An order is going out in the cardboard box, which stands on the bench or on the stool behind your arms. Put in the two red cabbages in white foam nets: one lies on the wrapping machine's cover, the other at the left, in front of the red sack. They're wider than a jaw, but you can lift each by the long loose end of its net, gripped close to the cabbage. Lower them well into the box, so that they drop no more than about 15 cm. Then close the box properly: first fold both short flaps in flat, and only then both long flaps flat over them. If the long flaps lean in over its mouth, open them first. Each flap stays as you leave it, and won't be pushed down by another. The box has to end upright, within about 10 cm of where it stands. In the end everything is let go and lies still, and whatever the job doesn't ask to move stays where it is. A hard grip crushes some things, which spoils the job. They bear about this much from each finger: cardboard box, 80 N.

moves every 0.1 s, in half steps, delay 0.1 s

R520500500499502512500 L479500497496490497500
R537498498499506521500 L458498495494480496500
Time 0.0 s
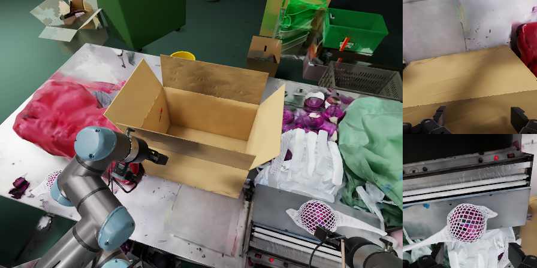C555 R597671281518588544409498541087 L460670348522588543411500545087

R578496496498512543495 L411498489487458491500
R611494496496516562495 L372494485482440486500
R643492494495522580491 L334494481478424482500
R665490493495526593491 L309496480476412478500
R678488493496528599491 L296500479477404475500
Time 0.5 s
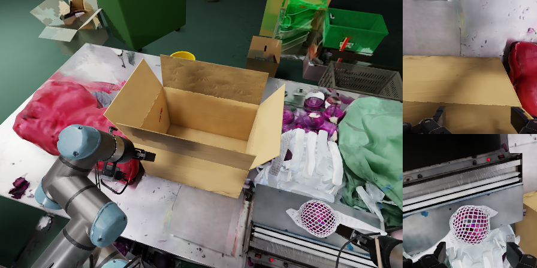C555 R612671280495591541417474549082 L443669346516590540402509519087

R684488493496528604492 L291504479479400474500
R689488493494530605491 L290512482483398473500
R691488492495530606492 L292516485487396473500
R690496495494530605491 L294522489491396471500
R688504495494528605492 L294524491495394471500
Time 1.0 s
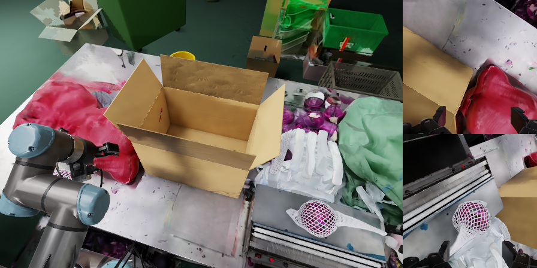C555 R640668279454578543450438560070 L412671344508592538409522466087

R640546502495522584495 L296530490497394470500
R593584509497516563495 L297534487499394470500
R548596513498510538500 L297544483500396467500
R518594514499506522500 L299554477501396464500
R504570509499504512500 L300564470502398462500
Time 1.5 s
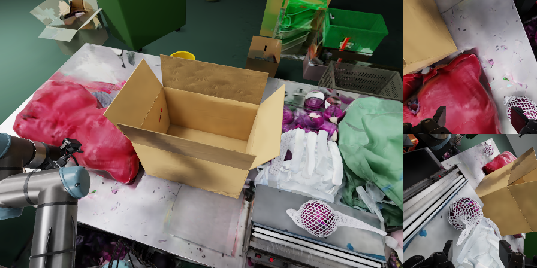C555 R656677280434558547481426565065 L381676342501592539445533423087

R499546507498502505500 L303572462504398461500
R498526505 L305584457505400460500
R499514503 L309592451506400457500
R499506503 L310600444508400456500
L313608440510400455500
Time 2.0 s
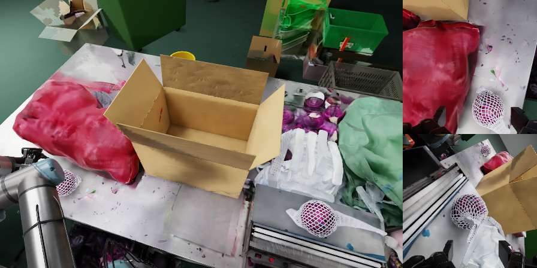C555 R657683281433557547483426566065 L349689336500591542504542409087

L314612438512400455500
L315616437512402455500
L328630450512402455500
L339644463512404455500
L370650486509414458500
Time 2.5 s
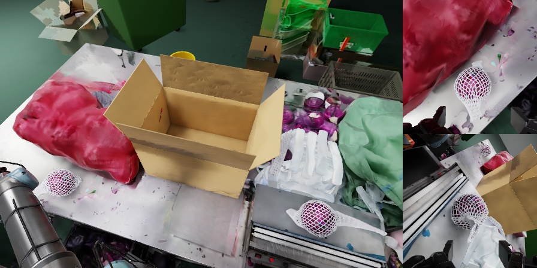C555 R656683281433557547483426566065 L324705329498589546553540425087

L395650503506422462500
L426630513503440468500
L448608516501452475500
L468574513500468482500
L482546509501482488500
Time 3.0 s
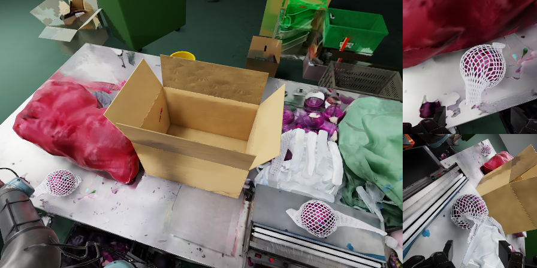C555 R656683281433557547483426566065 L311724330497588547581530449087

L489526505502490495500
L495514503
L498508501
L500504500
L500502500
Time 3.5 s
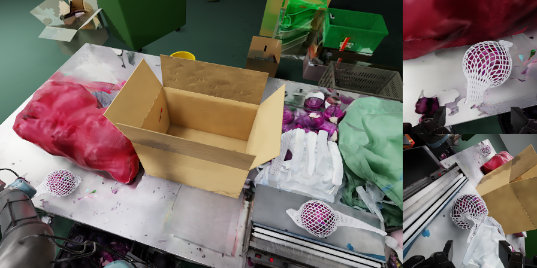C555 R656683281433557547483426566065 L310728331497588548584528453087

hold
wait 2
R485516511 L500514509498504501500
R472532524 L500530520497508499500
R447556543501498502500 L502556537497512499500
R426574559 L503578554500518500500
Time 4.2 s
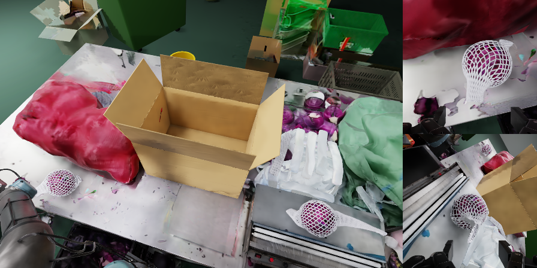C555 R655685282433557547483426566065 L310730332498588547583527452087

R415580564 L502592561500516500500
R411580564 L504602565500514500500
R420568555 L504600560500508500500
R432558548 L505592553
R452540534 L503578545
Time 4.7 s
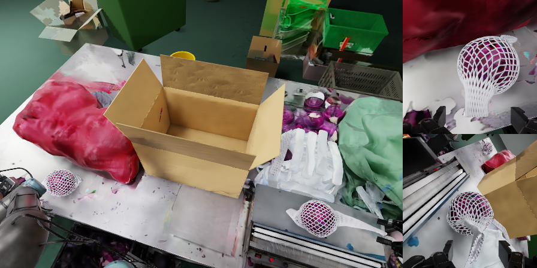C555 R643696291432557546483426565065 L310744340502588547580527446087

R470526521 L504566536
R482514513500500500460 L503544525
R490506507500500500460 L501528517
R495504503500500500460 L501516511
R496502502 L501508506
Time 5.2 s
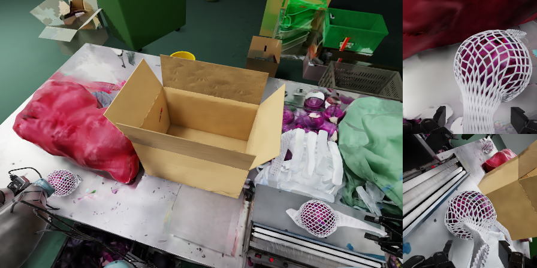C555 R639699294432557546482426565050 L311752345502588547580527446087

R498502501500500500460 L502504504
R498500501500500500466
R500500500500500500475
R500500500500500500475
R501500497500500500480
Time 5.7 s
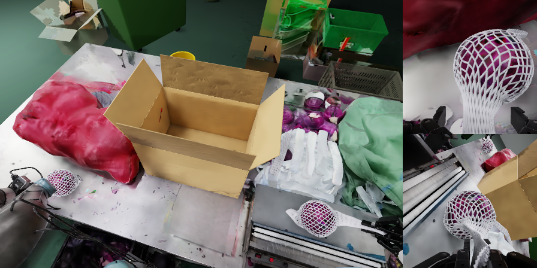C555 R639699294432557547483426565019 L311752345502588547580527446087

R501500497500500500481
R501500497500500500481
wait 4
L499498498500500500460
L499498498500500500460
L499498498500500500460
L498498501
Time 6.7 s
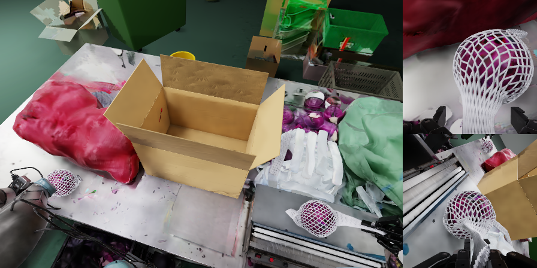C555 R639699294432557547483426565018 L311752345502588547580527446067

L498498501500500500460
L498500501500500500460
L498500501500500500460
L500500500500500500460
L500500500500500500461
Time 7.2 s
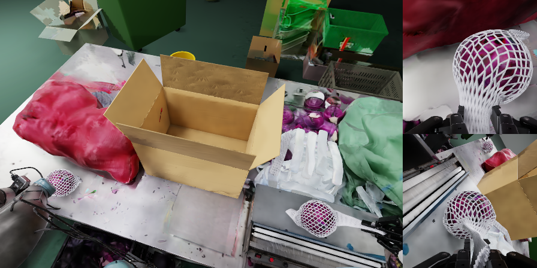C555 R639699294432557547483426565018 L311752345502588547580527446031

L500500500500500500469
L500502500500500500474
L500500500500500500474
L500500500500500500474
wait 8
R496488500496498491490
R490476502491498485490
R480460505485496474490 L508484507489500501490
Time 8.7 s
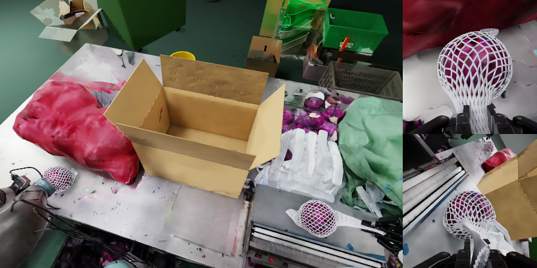C555 R638698294433559546481427566018 L311752345502588547580527446026

R475446507479494466490 L515466513478500501490
R468436511477494460490 L532440527463500502490
R462428513474494455490 L547418540450502502490
R453422518472494449490 L565400553441502501490
R448418520470492446490 L578390563435502502490
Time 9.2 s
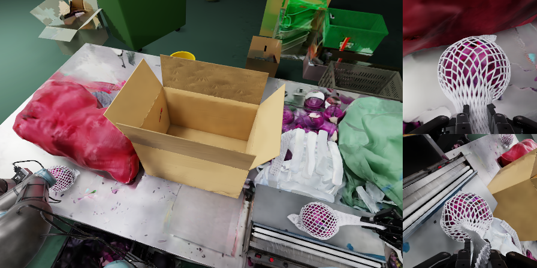C555 R634690296445575536466440572017 L315746349502595532580518442026

R438416523466492443490 L577376561440500504490
R434416524466492441490 L570366555446500503490
R429418527465492439490 L554372543460500504490
R428420530467492438490 L540384532470500503490
R430422529467492438490 L525416519481502502490
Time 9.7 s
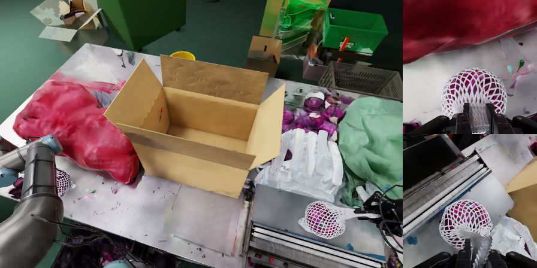C555 R624679299469593518448467579017 L325728357501600504579501439025

R430422529467492440490 L514446511490502502490
R440430524473492447490 L508468507
R452438520477494456490 L504482505
R468454513485496469490 L504488503
R482468509491498480490 L503492501
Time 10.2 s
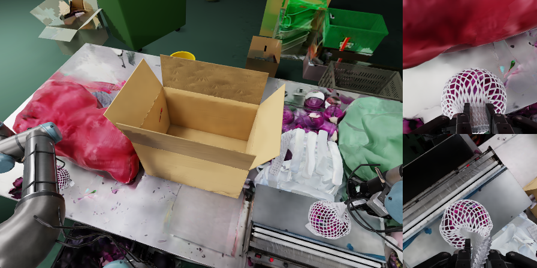C555 R614669303495600502440495580017 L326722358500600499579499439025

R491480504495498489490 L501494502
R497486504497500495490
R499490503
R501494502
hold
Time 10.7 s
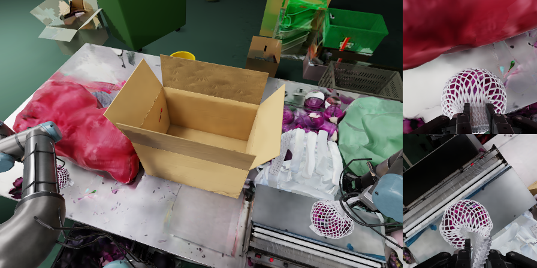C555 R613667304499600500439500579017 L327721358500600500579500438025

hold
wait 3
R496478502506498493490 L503478496502498499490
R494456505510496489490 L505454496
R490412511520494477490 L511402490505496496490
R485374516528490469490 L515358489508494494490
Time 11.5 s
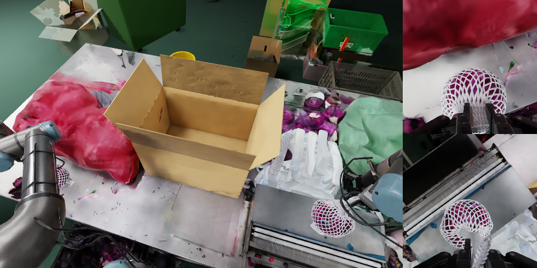C555 R613664304502600502439500579017 L327718358500600500579500439025

R481346520533490462490 L520318486509494491490
R479328521538488458490 L523292483511494490490
R475320523539488455490 L532276483513494490490
R473314526540486454490 L537268485515494489490
R464316532540484454490 L552268489518492487490
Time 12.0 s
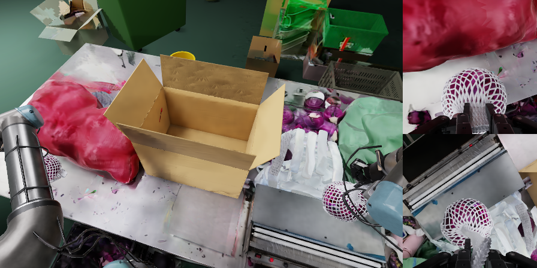C555 R610637308524595523434499575017 L331685356505600507581499442025

R456316538541482456490 L564268494522492485490
R443324549540480459490 L581274504525492484490
R432330557539478462490 L595280510529494482490
R417344568537474465490 L612288518533494480490
R406354577536472470490 L627296526535494477490
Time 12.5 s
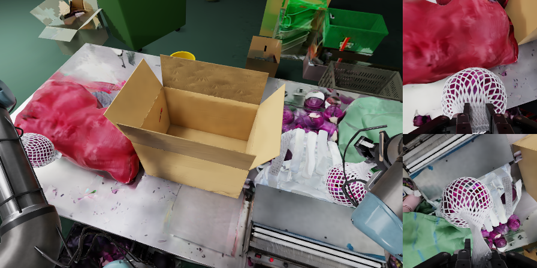C555 R603614315538583542427499568016 L341655357512597519583500445025

R395368587534470473490 L639302532539494475490
R385378594533468476490 L645308536541494474490
R378394602530466479490 L654314540541496474490
R373408606526466481490 L660320544539496475490
R369422611524466484490 L672334550537496476490
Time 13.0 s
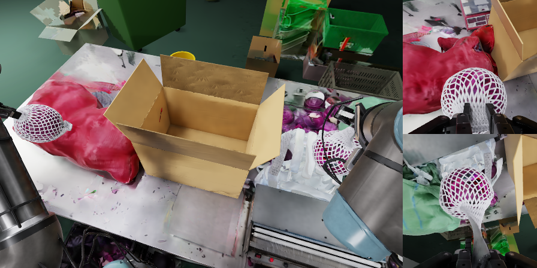C555 R587596329539569561416499555015 L362626363523589539585500447025

R363434613522466485490 L681346556534494478490
R360450617519466489490 L692370564531494481490
R359462618518468491490 L701390569525494484490
R357474618514468493490 L710418576520494486490
R355484619514468496490 L716442579515494489490
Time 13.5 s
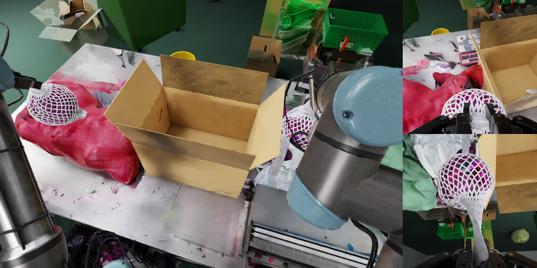C555 R566588346531560574408499539014 L390606372530579553587500450025

R355490619512468497490 L720464582510494493490
R353494620510468498490 L722478586506494495490
R353494620510468498490 L723488587505494497490
R352496618510468498490 L723494587505494497490
R358496616510470498490 L723496587504494498490
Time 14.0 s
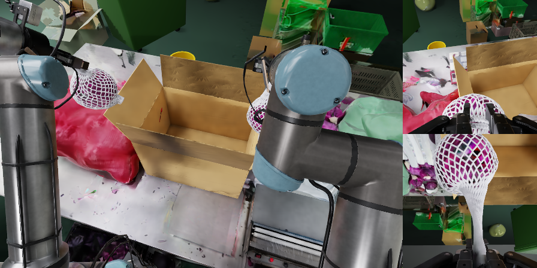C555 R545587365519556581403499523013 L423601386531576557588500453025

R362496611510470498490 L723498587504494498490
R382496593507476497490 L707500583504494498490
R403496577507480497490 L694498579504494498490
R434496551505486497490 L658498563
R457496531504490498490 L628498550
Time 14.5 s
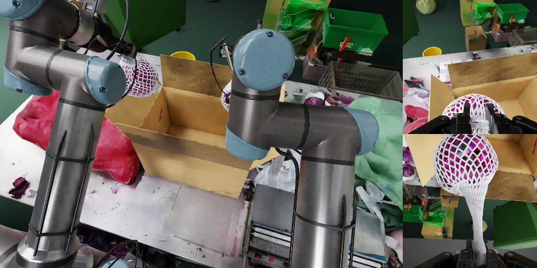C555 R527587379509552585401500510013 L454601398529575560590500456025

R477496517502494499490 L587498534
R488496508 L554498521
R495498503 L529498511
R496498500 L514500507
L506500504
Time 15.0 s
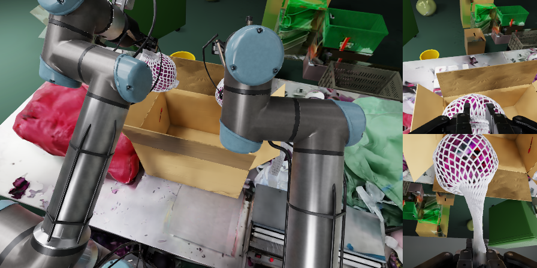C555 R524587382507552585400500508013 L464601402529574560590500456025

hold
hold
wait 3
R502524499496500500490 L499522498495500503490
R502548499489502501490 L498544496489500505490
R503602501477502502490 L498592496478500510490
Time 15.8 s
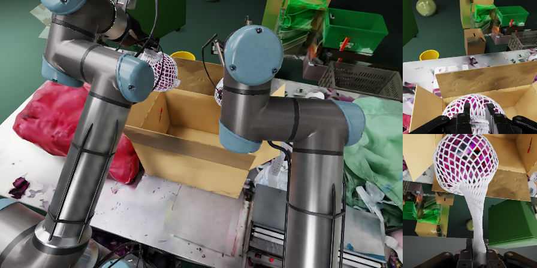C555 R524589382507553584400500508013 L465603403529575559590500456025

R502646499466502503490 L499634494467500515490
R501686497456502505490 L499672494458500520490
R501714497450500506490 L498698492453500522490
R500730496445500506490 L500714491449500524490
R502738495443500505490 L499722489448500525490
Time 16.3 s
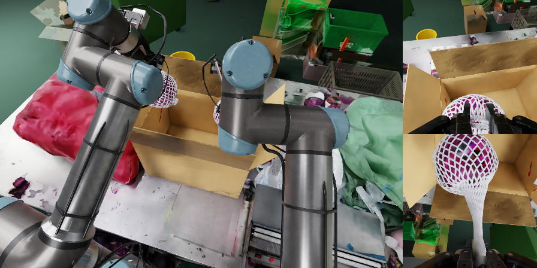C555 R524616382506571571400500508013 L464628402521588542590500456025

R502742495441502506490 L499726489446500526490
R503748496438502505490 L499728489446500526490
R503748496436502506490 L499730489448500525490
R502748495436500506490 L498730490448500525490
R501748493435500507490 L498728490449502524490
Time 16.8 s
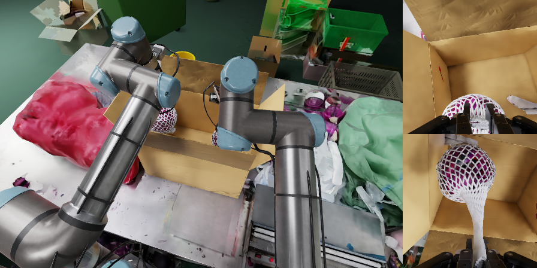C555 R524649382504588548400500509013 L464658401510598519590500456025

R501746493432500506490 L498728490449502524490
R501744493432500506490 L498724490451502523490
R500742491432500506488 L498722490452500525490
R501722493438500505493 L498702490457500522490
R501704493444500504500 L498682490461500521490
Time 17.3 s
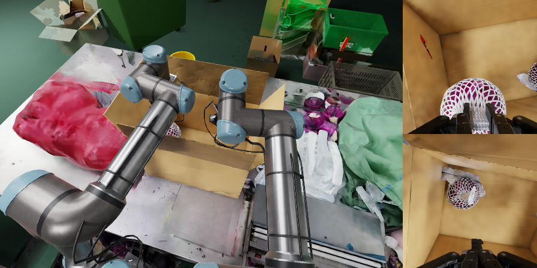C555 R524685381501599516400500509000 L464692401498600494590500456025

R500500500500500500500 L500500500500500500490
R500500500500500500500 L500500500500500500490
R500470500508500498500 L500472500505500497490
R499482498 L500480500
R500496496 L499492498
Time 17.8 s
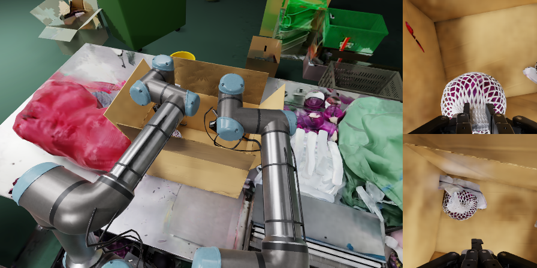C555 R524691381501599510400500509000 L464698401495599490590500456025

R500500496 L499496498
hold
hold
R501504497
R499504498
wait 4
R505508496494504501540 L500518500496500502490
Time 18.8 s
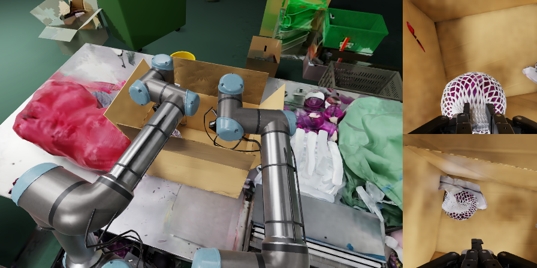C555 R524691381501600510400500509000 L464697400495599490590500456025

R510516489487508502540 L499536498493500503490
R515524484483512501540 L498558496489500505490
R519528480478516501540 L497578495484500508490
R522532476475518503540 L497582493484500508490
R524534475474520501540 L497580493484500508490
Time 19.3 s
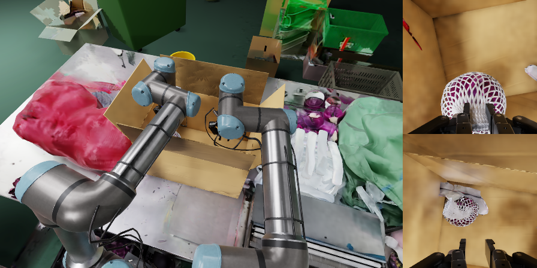C555 R525694379501600502401500514040 L464704400493599485590500456025

R526536475472520502540 L497560495487500506490
R525536473472520502540 L498542496491500504490
R525536473472520502534 L499526498495500503536
R523536474472520502519 L499516498496500502536
R523538474472520502508 L499510498498500501536
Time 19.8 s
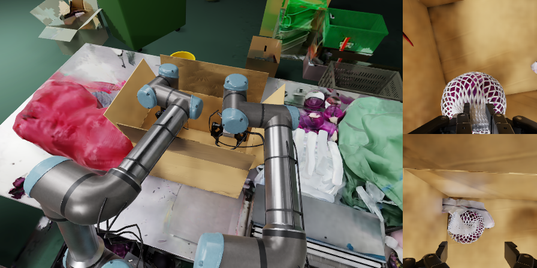C555 R529700374499599487403502524080 L464710399491598481590500456025

R523540474472520502507 L499506498498500501536
R518548474477516502500 L499480498502500499531
R513556476483512501500 L500456500505500497516
R508562479489508501500 L500402500511500495500
R504568480494504501500 L501354502516500492500
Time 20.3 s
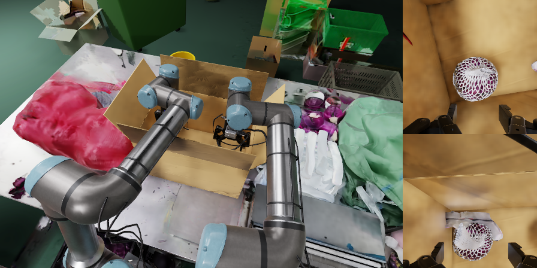C555 R531706370497597475405505531087 L464709399491598481590500456061

R502566481 L501314502524500486493
R500560482 L501286502529500482493
R500544487 L503270501537498471477
R501528493 L501262502545496463477
R498514496500502500460 L486260504550494456464
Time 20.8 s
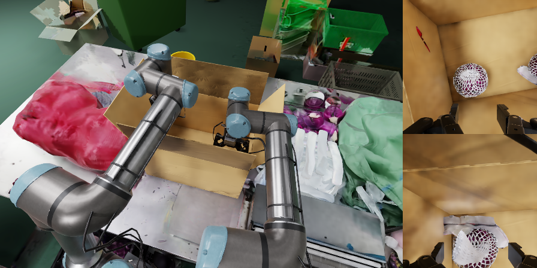C555 R531716368496596474405505532087 L464680400500600495590498456053

R496506502501502502460 L474260510554490450466
R491500504502502504460 L427294523548482457466
R487498506503502505490 L382326536540474463471
R482498509503502507460 L338378550526466476479
R477498508504500509460 L308420557516462486486
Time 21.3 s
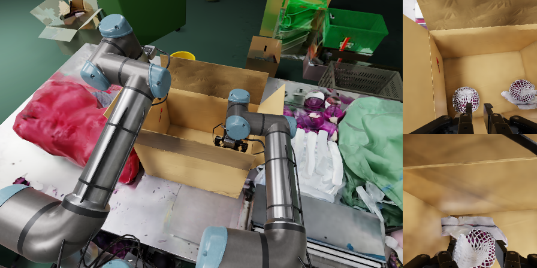C555 R530717368495596474406504533046 L455650403521596519592488463012

R477496508504500509460 L288452562506458495491
R477496508502500510460 L279476567501456497494
R479496508502500510466 L283508565496458500493
R484496508503500507481 L290534561492460502494
R486486513504500505490 L341576546487470502500
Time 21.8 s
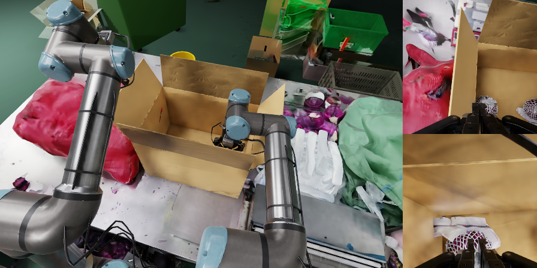C555 R527716369490596475406499533009 L420647414518595525598486485002

R489476519506502504491 L388610531484480503500
R489464523508502503491 L434612515486490502500
R489458527510502502491 L464606508486496502500
R489456527510500502491 L482574504491498500500
R490456527510500502491 L492546502
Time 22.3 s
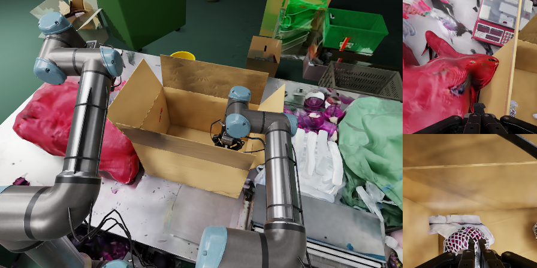C555 R525712371488597479406496534008 L410661417515597519599486492000

R492466521508500503491 L496524500
R494476516 L497510499
R496486511
R499492507
R500494504
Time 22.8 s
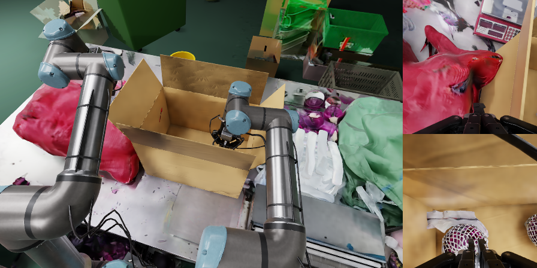C555 R524709373487597481406494534008 L409665417515597517599486493000

R500496504
R501498502 L500496500
hold
hold
hold
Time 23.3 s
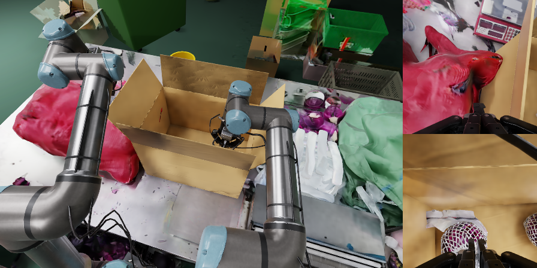C555 R524708374487598482406494534007 L409664417516597518599486493000

hold
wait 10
R500514500
R502528499
R503540496498500501492
R505550496
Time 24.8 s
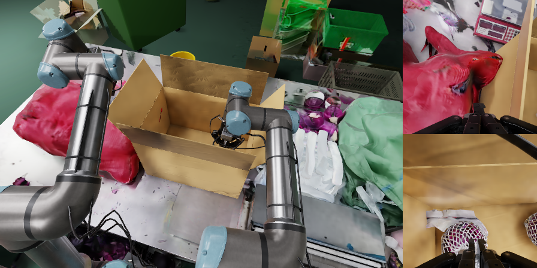C555 R524710374487598482406494534007 L409664417515597518599486493000

R505540496
R504528498
R502516499499500503540
R502508499499500503540
R500504500501500502540
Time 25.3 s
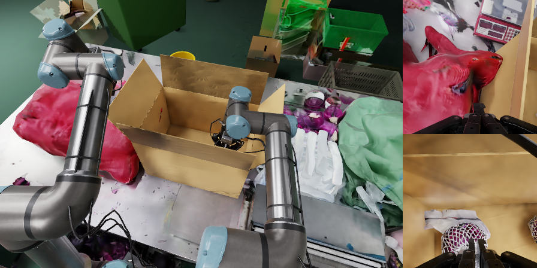C555 R525715373487597481406494534007 L409664417515597518599486493000

R500504500500500500540
R500504500500500500528
R500504500500500500512
hold
hold
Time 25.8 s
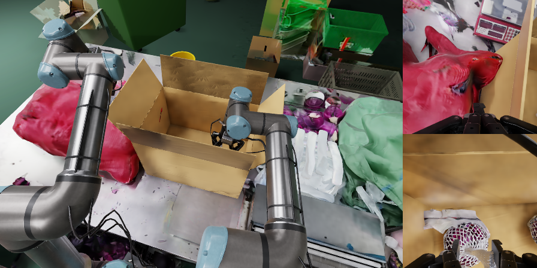C555 R525715373486597481406493534047 L409664417515597518599486493000

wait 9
R501476502504496498500
R503452505509492496500
R503402512518484491500
R504358518525476488500
R506320522535472486500
